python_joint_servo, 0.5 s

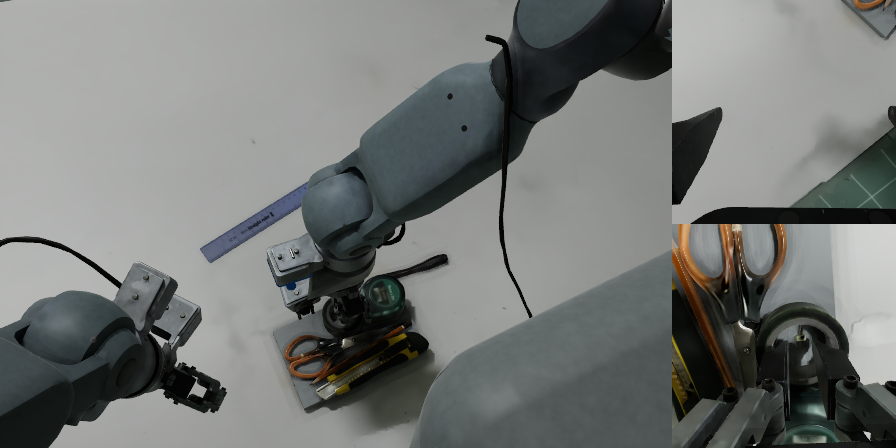R joints 5 91 -107 59 73 -37 -12, 396 10 31, 0 0 -100, 100 -10 0, 17. L joints -18 -29 101 -105 -70 31 -2, 357 240 174, 15 -21 -97, -80 -60 0, 101. Camera 2 215 1124, 42 -21 -88, -44 -90 0
right.servo_j([0.088, 1.589, -1.874, 1.034, 1.273, -0.640, -0.203])
right.gripper.move(0.017)
left.servo_j([-0.320, -0.511, 1.755, -1.829, -1.223, 0.535, -0.035])
left.gripper.move(0.101)

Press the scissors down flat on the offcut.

right.servo_j([0.139, 1.559, -1.854, 1.118, 1.295, -0.670, -0.177])
right.gripper.move(0.016)
